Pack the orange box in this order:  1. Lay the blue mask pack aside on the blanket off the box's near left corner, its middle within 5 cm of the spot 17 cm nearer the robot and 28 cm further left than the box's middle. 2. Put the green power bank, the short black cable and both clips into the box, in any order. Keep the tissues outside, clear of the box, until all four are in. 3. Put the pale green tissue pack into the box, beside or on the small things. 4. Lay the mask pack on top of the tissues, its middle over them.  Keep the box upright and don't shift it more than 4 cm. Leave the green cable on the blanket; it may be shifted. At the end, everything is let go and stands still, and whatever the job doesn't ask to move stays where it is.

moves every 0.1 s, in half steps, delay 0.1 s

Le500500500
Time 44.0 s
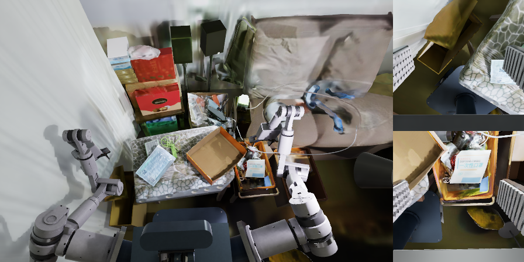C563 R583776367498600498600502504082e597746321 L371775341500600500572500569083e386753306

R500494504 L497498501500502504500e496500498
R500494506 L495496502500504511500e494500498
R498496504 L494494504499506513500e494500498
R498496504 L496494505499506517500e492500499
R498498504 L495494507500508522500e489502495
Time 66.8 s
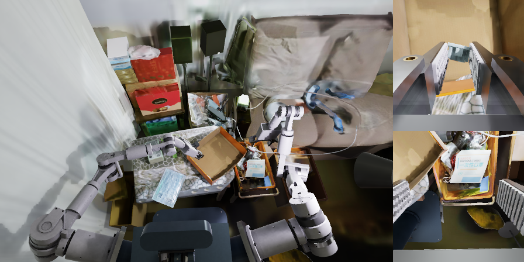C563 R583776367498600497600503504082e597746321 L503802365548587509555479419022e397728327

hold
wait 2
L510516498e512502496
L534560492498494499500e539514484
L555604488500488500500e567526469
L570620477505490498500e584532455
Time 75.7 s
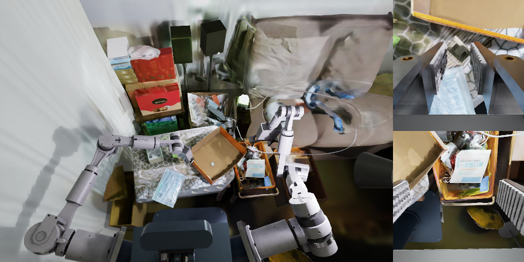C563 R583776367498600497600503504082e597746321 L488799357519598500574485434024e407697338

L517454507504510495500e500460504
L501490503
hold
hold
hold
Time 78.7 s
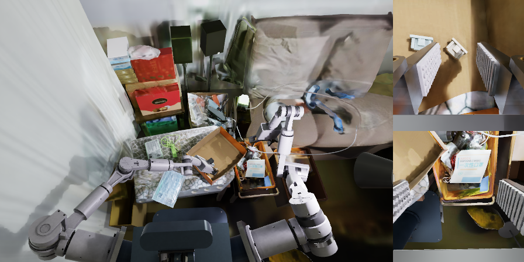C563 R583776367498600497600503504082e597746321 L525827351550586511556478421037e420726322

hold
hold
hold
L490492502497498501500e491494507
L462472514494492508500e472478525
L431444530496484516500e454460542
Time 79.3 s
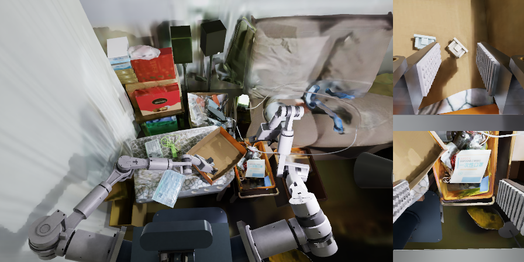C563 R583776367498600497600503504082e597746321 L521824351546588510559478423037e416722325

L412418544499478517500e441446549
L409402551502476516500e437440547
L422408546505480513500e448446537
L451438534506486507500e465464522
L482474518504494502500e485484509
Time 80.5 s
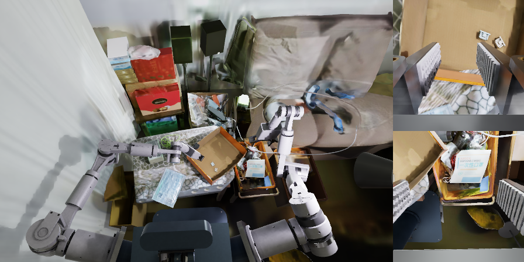C563 R583776367498600497600503504082e597746321 L499802363531593520577488437037e401713333

L437520506489454500500e458578471
L408526513487438499500e446596458
L385530517487432499500e442598447
L387526516491436501500e450582449
L419518512496458500500e467552465
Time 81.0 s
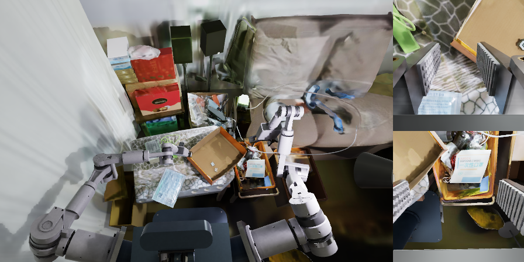C563 R583776367498600497600503504082e597746321 L473808368517595526598485489037e391730326

L469508502498486499500e486520486
L494504498
hold
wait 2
L496514505500492504500e513506495
L484548517508476512500e541522480
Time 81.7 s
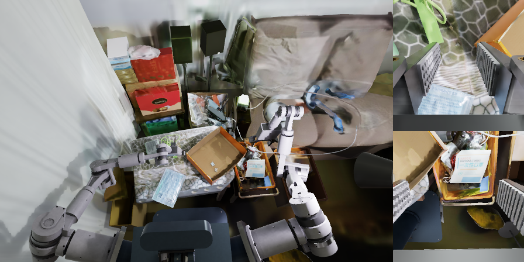C563 R583776367498600497600503504082e597746321 L468810369514595527599486498037e390737320

L476574522516462520500e563536463
L469578517523458523500e577540452
L476558510525464519500e570536451
L488532502517478511500e547522465
L500514494505494504500e520510484
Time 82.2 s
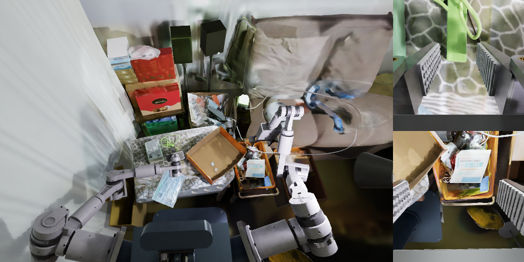C563 R583776367498600497600503504082e597746321 L462826373487589544596499530037e403744312

hold
hold
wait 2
L497506501500502500500
L492516503500506500500
L490518504500506500500
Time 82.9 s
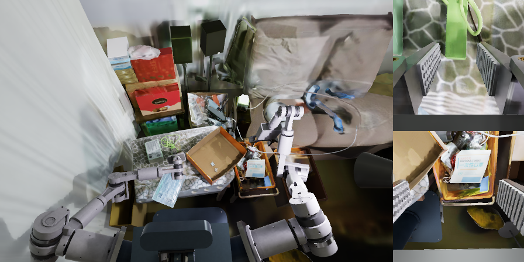C563 R583776367498600497600503504082e597746321 L462828374488589545596499528037e405745311

L490518502500504500500e486492514
L493518506e493486517
L493516512
L497516512
L499518508
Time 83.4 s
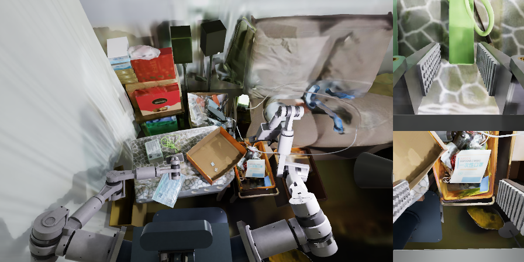C563 R583776367498600497600503504082e597746321 L460833376488588545596499526037e403744312

L498510504500500500495
L500502500500502500495e501492509
L500500500500502500495e500490511
L498498504502498501491
L499500502502498501495
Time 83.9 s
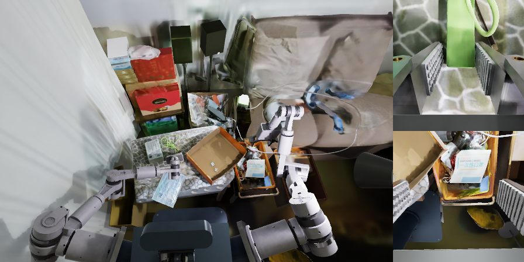C563 R583776367498600497600503504082e597746321 L460834376489588545597499526030e403743313

L503500499500500500491
L498500499500500500491
L499500502500500500495
L500500500500500500495
L502496490500500500495
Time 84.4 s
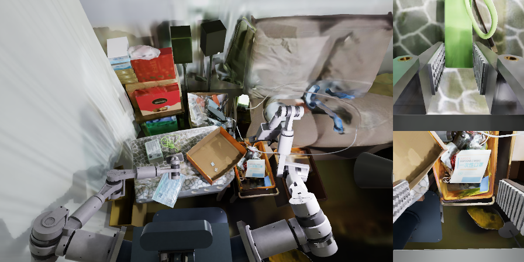C563 R583776367498600497600503504082e597746321 L460834377489588546597499525027e403743313

L503494482500500500506
L507494477
L507498477
L504500486e499488513
L503500488e500486515
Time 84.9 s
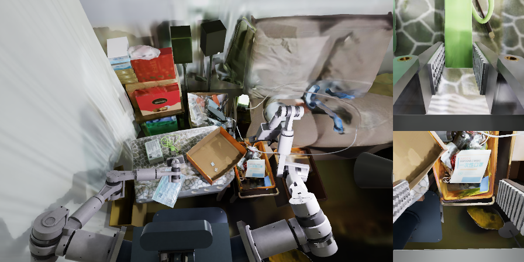C563 R583776367498600497600503504082e597746321 L462834370489589545597499526027e402744313

L504496486
L504496486
L504500486
L504500486
L505500487e504488510
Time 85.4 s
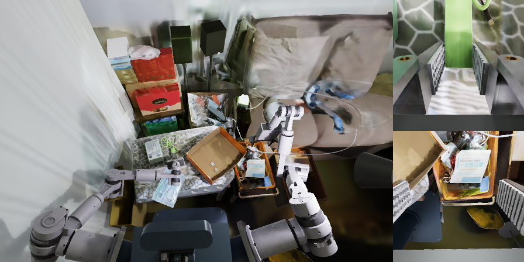C563 R583776367498600497600503504082e597746321 L462832368489588546597499526027e402743314

L504500491e503486514
L503496493
L501496492
L503498493
L503498493
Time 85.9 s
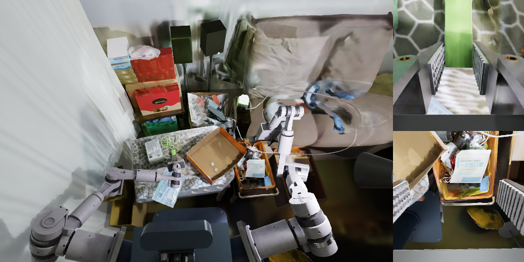C563 R583776367498600497600503504082e597746321 L463832365489588545597499525027e402741315

L502498494e504488510
L500498494e504486512
L501496498
L502490494
L502480490
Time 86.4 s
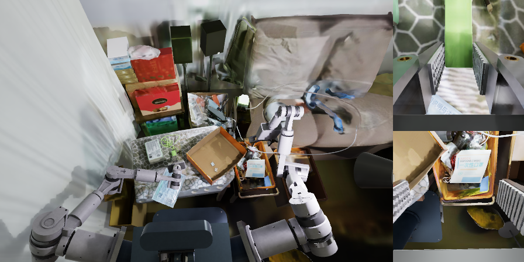C563 R583776367498600497600503504082e597746321 L464831363489588545597499525027e403740317

L502488494
Le503492508
Le504492506
hold
hold
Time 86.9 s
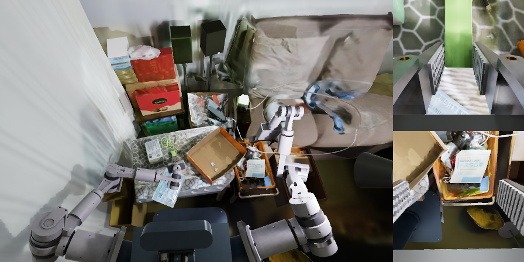C563 R583776367498600497600503504082e597746321 L464830362489588545597499526027e402738319

hold
L497488497495504502500e493488512
L491464490484514502500e475466533
L493458491485516500500e467462536
L496476498494508500500e484480517
L498492504
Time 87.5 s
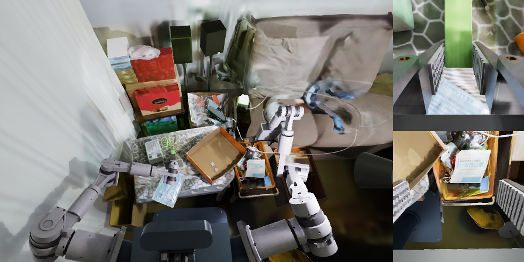C563 R583776367498600497600503504082e597746321 L462823362491592539598502517027e398732324

hold
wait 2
L516480513499512497500e498478516
L555426545498536490500e491428548
L581380564499550487500e487388566
L567390552503540488500e492402551
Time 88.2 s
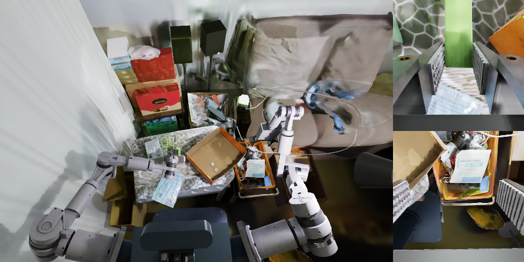C563 R583776367498600497600503504082e597746321 L473810368506593536600496493027e396724329

L526446526502516494500e495456522
L501488507
hold
hold
hold
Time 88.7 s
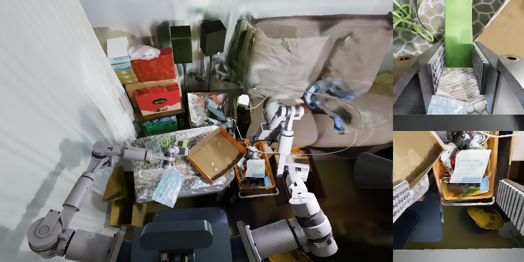C563 R583776367498600497600503504082e597746321 L477803371511592537599494486027e398714334

L537506505503512497500e521504496
L619514511512538492500e559510488
L669514510519556491500e587512478
L638508501516546494500e571510480
L555502499507518499500e530504491
L510500498
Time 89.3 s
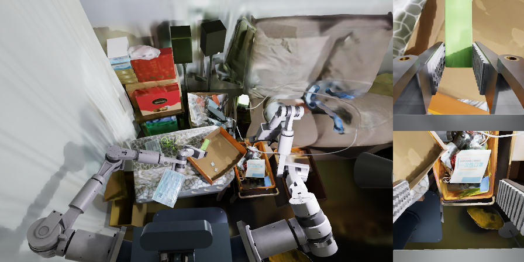C563 R583776367498600497600503504082e597746321 L506805372530587539587491452027e410717331

hold
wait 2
L504516502500502500500e503506497
L514554502500508500500e515522485
L525590502501514498500e528540470
L529606503503518497500e536550461
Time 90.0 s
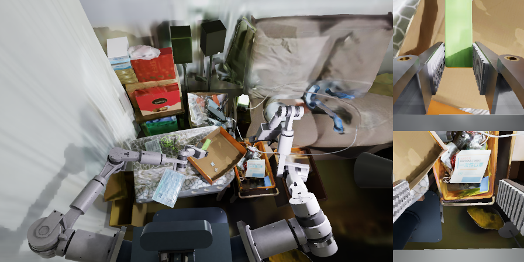C563 R583776367498600497600503504082e597746321 L509815374533586539585491448027e413720328

L530600500507520499500e538550455
L523578503509518499500e535542458
L515544500505512498500e520526474
L503518497e506510490
L501504498
